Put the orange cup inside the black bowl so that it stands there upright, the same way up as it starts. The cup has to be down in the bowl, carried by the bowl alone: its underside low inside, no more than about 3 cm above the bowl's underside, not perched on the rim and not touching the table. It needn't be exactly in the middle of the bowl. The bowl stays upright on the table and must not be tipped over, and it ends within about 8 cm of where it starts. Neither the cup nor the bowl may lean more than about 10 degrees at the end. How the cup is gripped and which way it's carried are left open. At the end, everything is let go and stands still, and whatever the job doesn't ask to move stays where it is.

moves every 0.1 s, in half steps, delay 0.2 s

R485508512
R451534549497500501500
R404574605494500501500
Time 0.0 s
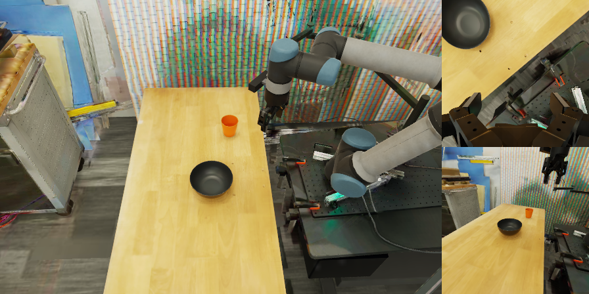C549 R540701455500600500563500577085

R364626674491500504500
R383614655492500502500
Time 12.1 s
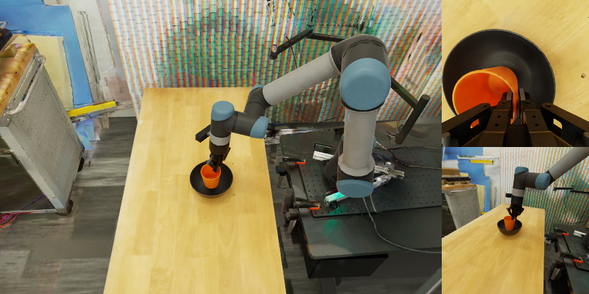C549 R493761451493599491563512577006

R501512503
R501510503
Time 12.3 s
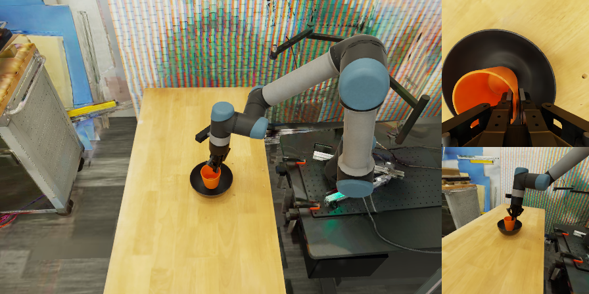C549 R493762451493599491563512577006

R501510503
R500508500
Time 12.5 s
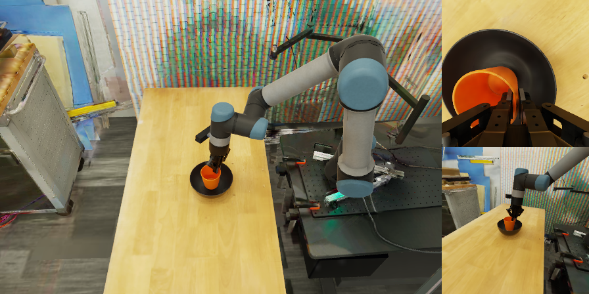C549 R493762451493599491563512577006

R500508500
R500508500
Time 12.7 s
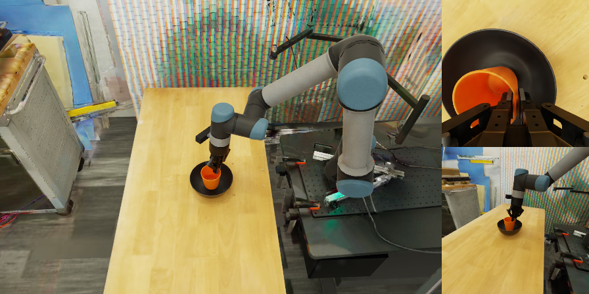C549 R493763451493599491563512577006

R500508500
R500508500
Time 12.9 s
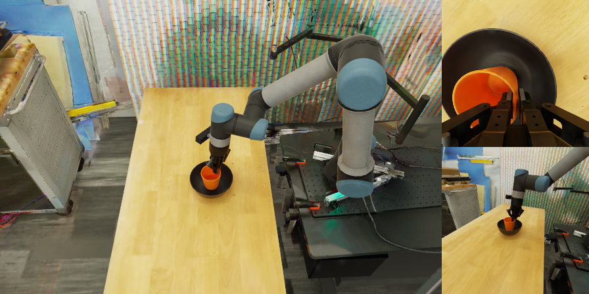C549 R493763451493599491563512577006

R500508500
R500508500
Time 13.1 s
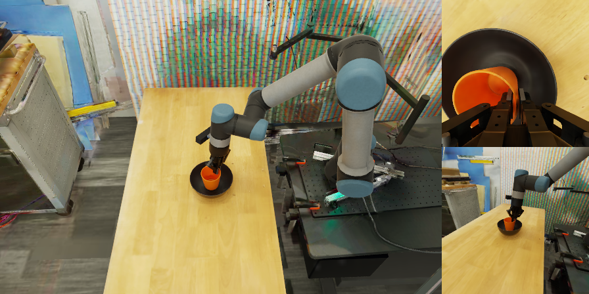C549 R493764451493599491563512577006

R500508500
R500508500
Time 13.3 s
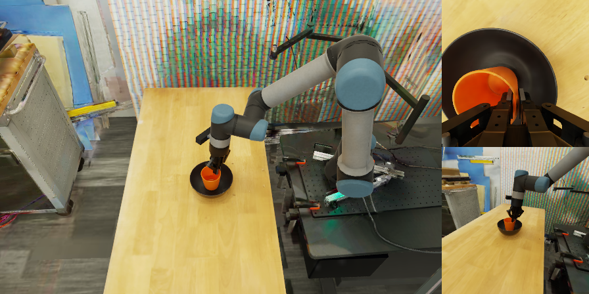C549 R493764451493599491563512577006

R500506500
hold
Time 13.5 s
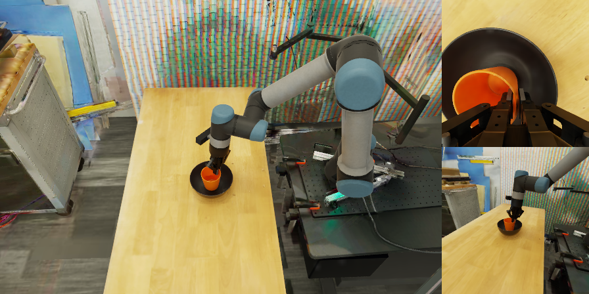C549 R493765451493599491563512577006

hold
hold
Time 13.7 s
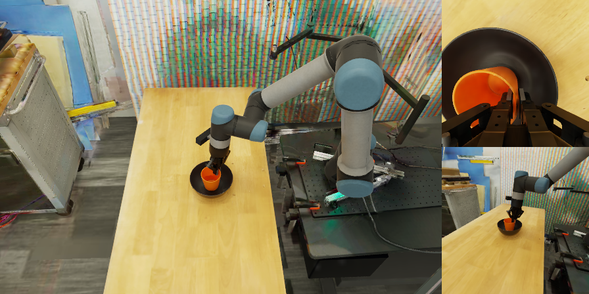C549 R493765451493599491563512577006

hold
R500500500500500500530
R500498500500500500530
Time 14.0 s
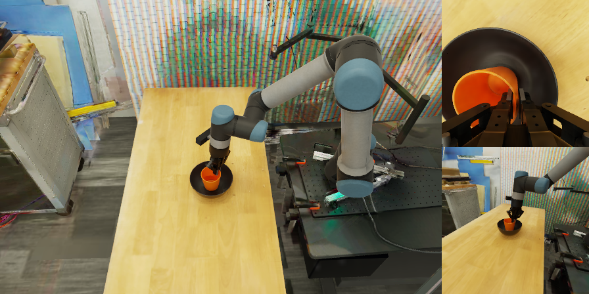C549 R493765451493599491563512577006

R502496501500500500540
R502492501500500500540
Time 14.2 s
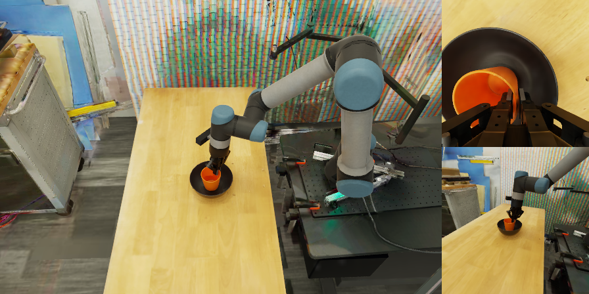C549 R493765451493599491563512577006

R502468504500500500540
R503442507500500500540
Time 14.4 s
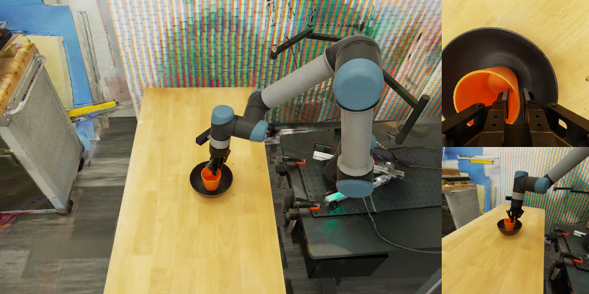C549 R493765451493599491563512577023

R505408510500500500540
R506380513500500500539
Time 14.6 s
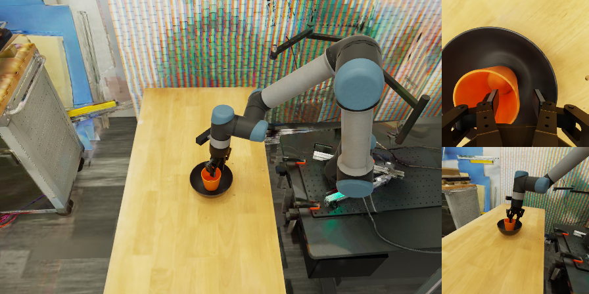C549 R493764451493599491563512577045

R506376513499500502531
R507378511501500503518
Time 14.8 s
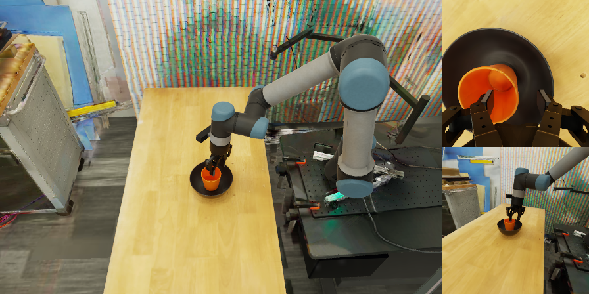C549 R494759451493599491563511577066

R504408509501500503505
R501436506
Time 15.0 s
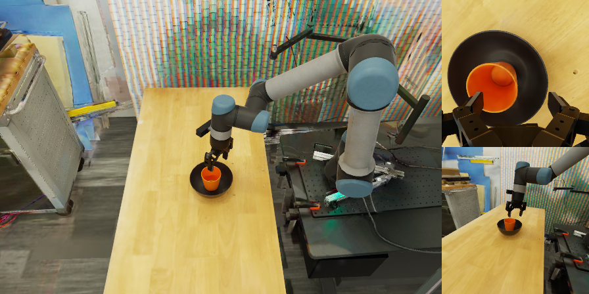C549 R494753452493599491563511577082

R500460504
R498476503
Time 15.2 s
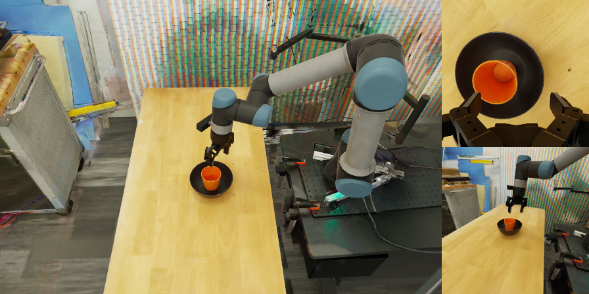C549 R495747452493599491563512577085

R498484503
R498488503
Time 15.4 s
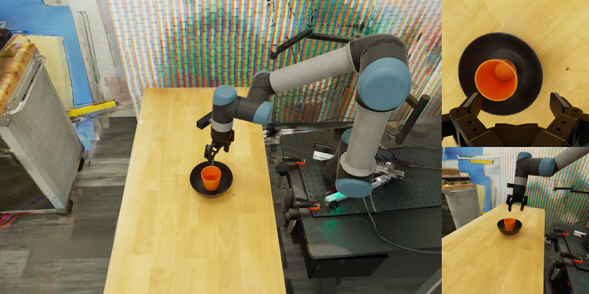C549 R495745453493599491563512577085

R499490502
R499494502
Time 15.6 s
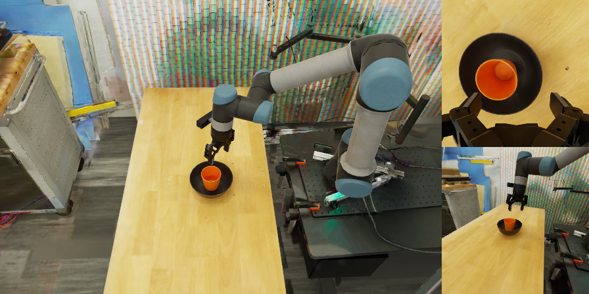C549 R495744453493599491563512577085

hold
hold
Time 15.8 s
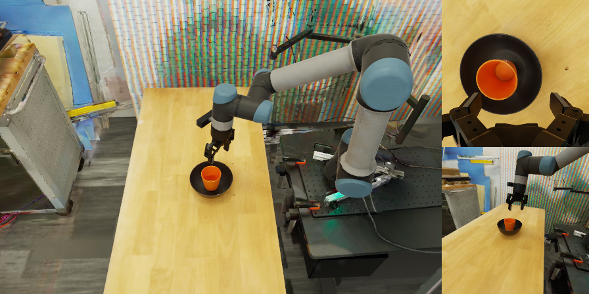C549 R495744453492599491563512577085

hold
hold
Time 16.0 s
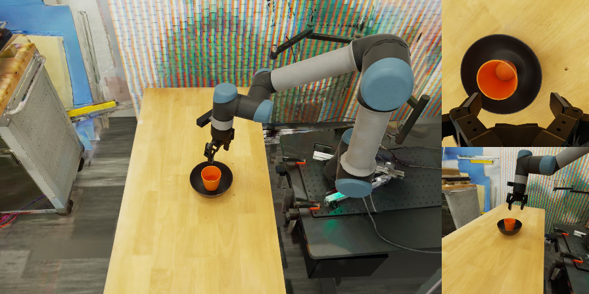C549 R495743453492599491563512577085

hold
hold
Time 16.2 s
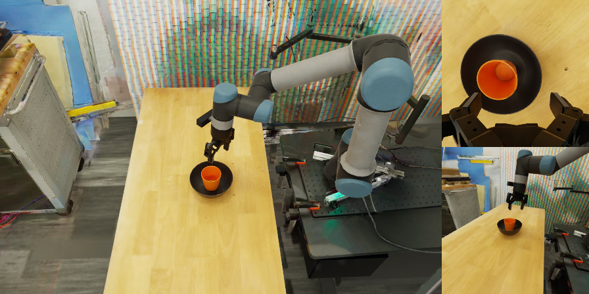C549 R495743453492599491563512577085

hold
hold
